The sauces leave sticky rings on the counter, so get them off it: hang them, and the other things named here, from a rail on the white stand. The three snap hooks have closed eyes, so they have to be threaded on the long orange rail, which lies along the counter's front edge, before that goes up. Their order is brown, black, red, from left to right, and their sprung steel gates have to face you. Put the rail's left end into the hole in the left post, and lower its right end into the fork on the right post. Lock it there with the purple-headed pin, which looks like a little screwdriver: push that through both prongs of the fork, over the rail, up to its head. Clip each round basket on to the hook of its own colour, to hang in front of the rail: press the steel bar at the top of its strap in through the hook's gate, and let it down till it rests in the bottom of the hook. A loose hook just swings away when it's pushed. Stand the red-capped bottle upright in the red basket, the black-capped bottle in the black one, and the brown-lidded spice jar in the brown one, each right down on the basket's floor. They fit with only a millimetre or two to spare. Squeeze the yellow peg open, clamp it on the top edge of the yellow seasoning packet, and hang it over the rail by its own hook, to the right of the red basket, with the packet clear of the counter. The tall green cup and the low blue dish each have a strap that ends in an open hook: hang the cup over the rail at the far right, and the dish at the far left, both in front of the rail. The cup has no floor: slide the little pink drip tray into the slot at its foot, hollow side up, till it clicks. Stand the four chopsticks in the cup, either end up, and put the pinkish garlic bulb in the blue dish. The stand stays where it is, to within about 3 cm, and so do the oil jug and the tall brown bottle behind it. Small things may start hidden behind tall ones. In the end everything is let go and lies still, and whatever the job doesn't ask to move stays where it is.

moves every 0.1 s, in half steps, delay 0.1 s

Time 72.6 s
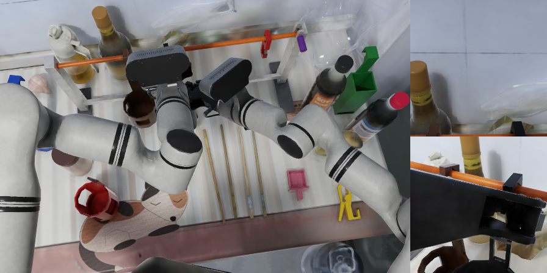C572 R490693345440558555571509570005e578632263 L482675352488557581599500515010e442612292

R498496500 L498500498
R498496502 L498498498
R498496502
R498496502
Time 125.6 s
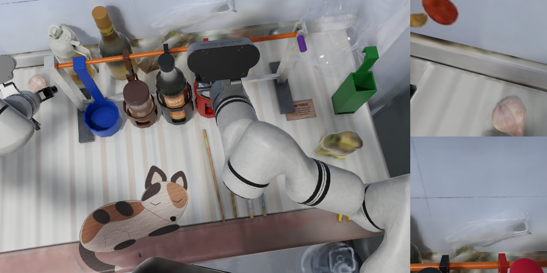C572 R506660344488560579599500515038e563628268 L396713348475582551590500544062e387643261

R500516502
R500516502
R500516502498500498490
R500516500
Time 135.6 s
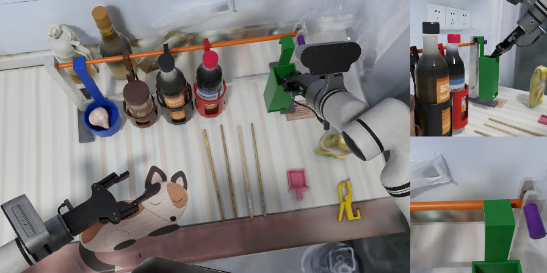C572 R551684348490574566599500514004e590639254 L466687285578527556560495420054e404655187

R494496503 L502498500
R498496502
R498496502
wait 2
R497498507
R496498513
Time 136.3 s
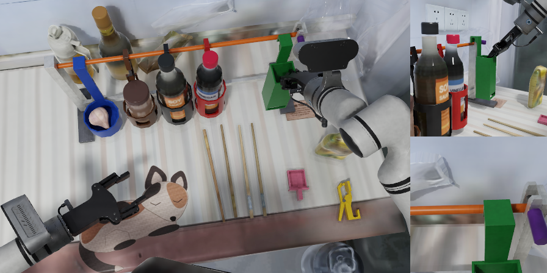C572 R550684349490574566599500515004e589639255 L466687285578527556559495420054e404655187

R496498517
R496498517500502500498
R495498509
R493498509
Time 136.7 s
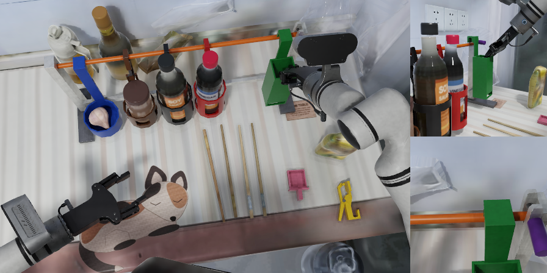C572 R550683351490574566599500514004e587638256 L466687285578526556559495420054e404655187

R498502512
R496502515
R496504511
R495508509
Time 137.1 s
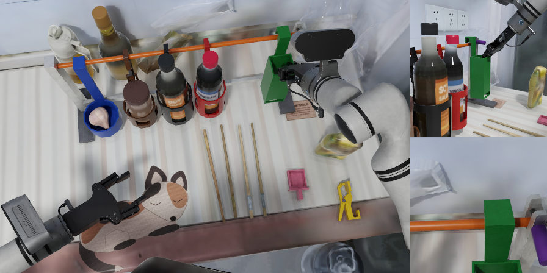C572 R549684354491574566599500514004e586638257 L466687285578526556559495420054e404655187

R499508506
R499508504
R498510502
R500512500
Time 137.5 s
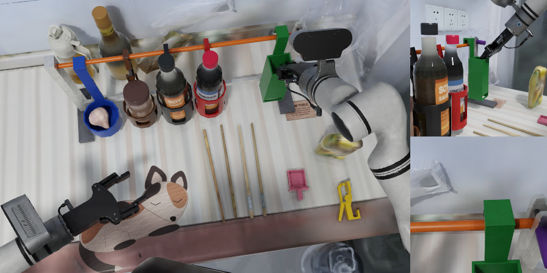C572 R549686355490574567599500514004e585639257 L466687285578526556559495420054e404655187

R502514500502500500498
R502516500
R500514500
R500506500
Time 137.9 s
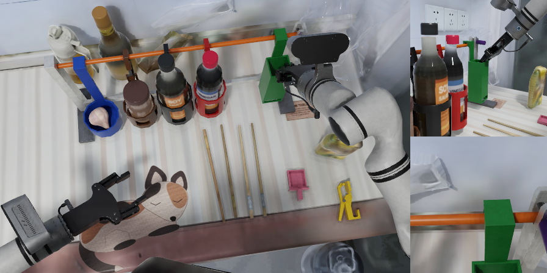C572 R549688354490574567599500514004e585640257 L466687285578526556559495420054e404655187

hold
hold
hold
R502502500502502500522
R502502500502500500522
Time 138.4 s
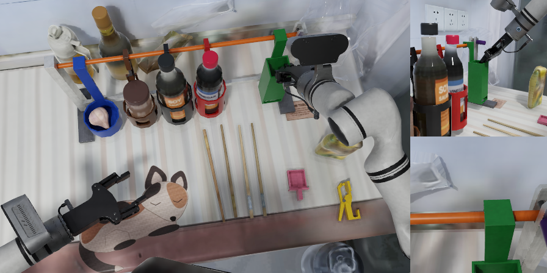C572 R549688355491573568599500513007e585641257 L466687285578526556559495420054e404655187

R500502500500500500517
hold
hold
hold
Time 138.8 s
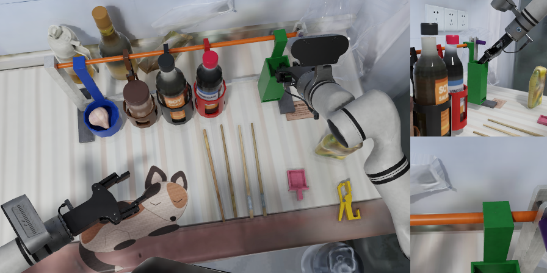C572 R549688355491573568599500514024e586640256 L466687285578526556559495420054e404655187

hold
R500476490
R502450484
R509440454496500499500
R516450421490502500500
R521504400484502498500
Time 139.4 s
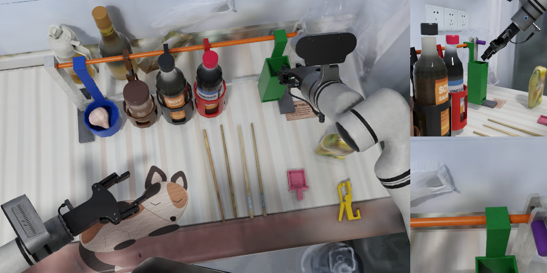C572 R549679343491576564599501513024e590637254 L466687285578526556559495420054e404655187

R528554391479504495500
R526574381473504496500
R524566379471504496500
R524560377471506496500
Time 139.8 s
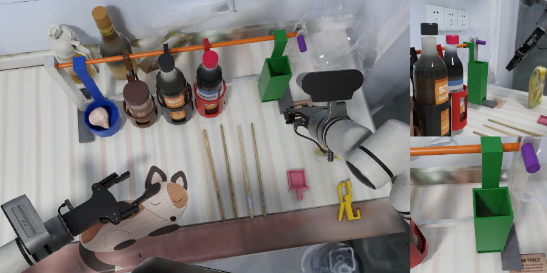C572 R553690322493586551599501511024e595639249 L466687285578526556559495420054e404655187

R522558375469504497500
R524558375469504497500
R524558377469504495500
R522558379469504495500
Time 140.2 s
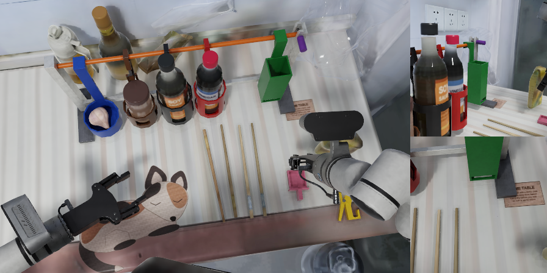C572 R556701297497595532600501508024e599642244 L466687285578526556559495420054e404655187

R519554384471504496500
R515542409480502499500
R510532434484502500500
R507516467492502499500
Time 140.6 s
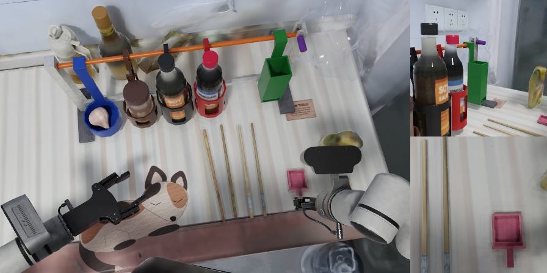C572 R559710279499598517600500505024e601645239 L466687285578526556559495420054e404655187

R502506488
hold
hold
hold
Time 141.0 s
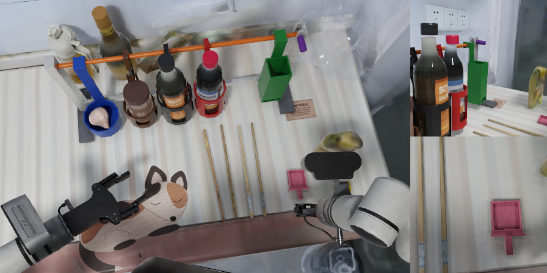C572 R559710277499599516600500505024e602647237 L466687285578526556559495420054e404655187

hold
R502514516509500503500
R503526534517500504500
R503536544523500505500
R501538548525498504500
R497532519527502502500
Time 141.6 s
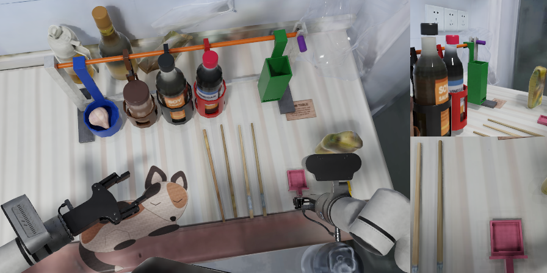C572 R560717286497595531600501507024e603652230 L466687285578526556559495420054e404655187

R491524491528504500500
R491530491514500500500
R497534509
R500524514
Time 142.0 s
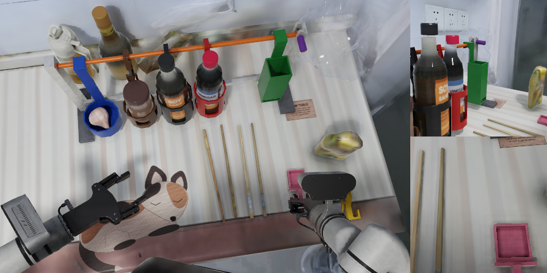C572 R559723286498591542600500506024e603658222 L466687285578526556559495420054e404655187

R497514507
R499506504500500500476
R500502500500500500476
R500500500502500500487
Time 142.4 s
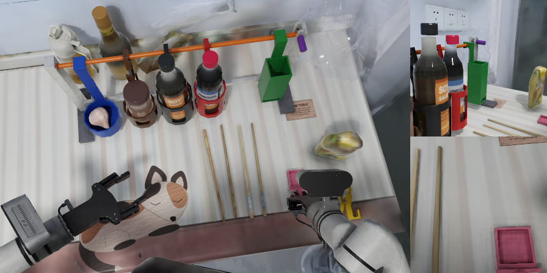C572 R559724287498591541600500505009e602659222 L466687285578526556559495420054e404655187

R500500500502500500493
R500500500500500500493
R498500500500500500493
R498474502
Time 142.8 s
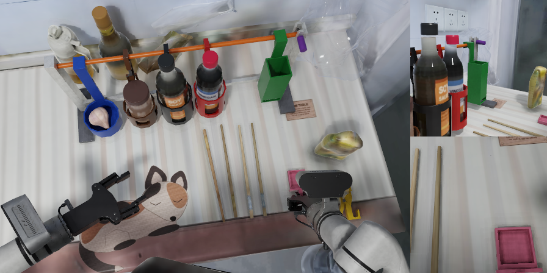C572 R559724287498591542600500505009e602658223 L466687285578526556559495420054e404655187

R499448506
R486444553498500500493
R475456589496502501493
R459480615498502502493
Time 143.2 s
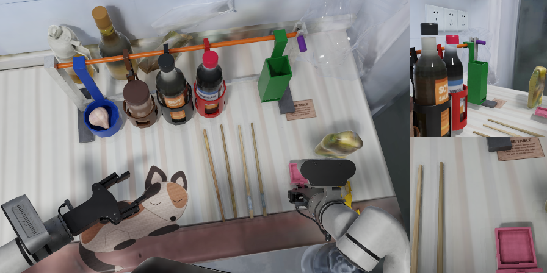C572 R557716295499592540600500503009e599655233 L466687285578526556559495420054e404655187

R451506619498502502493
R447508615502504502493
R444496614508506499493
R461494587506504499493
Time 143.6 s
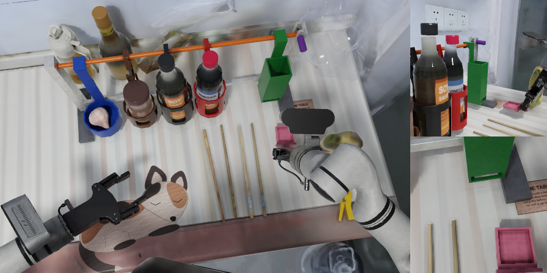C572 R548717321501591541600500499009e586652250 L466687285578526556559495420054e404655187

R473494565
R491498534
R492494513
R496498503
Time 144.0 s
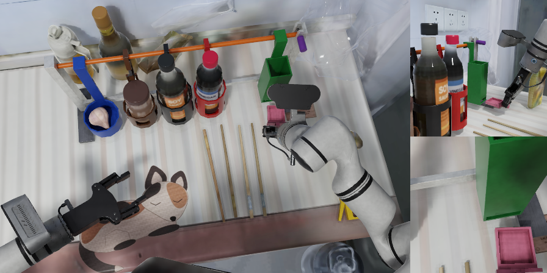C572 R546716326501591541600500498009e581650255 L466687285578526556559495420054e404655187

R498498502
hold
R496498503
R496498503
R498498502
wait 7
R499500506502500500493
R498500512
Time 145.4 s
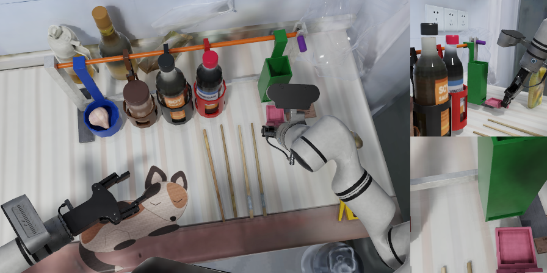C572 R546716327500591542600500498009e580650255 L466687285578526556559495420054e404655187

R498502510
R494502511
R494502511502498500493
R494500513
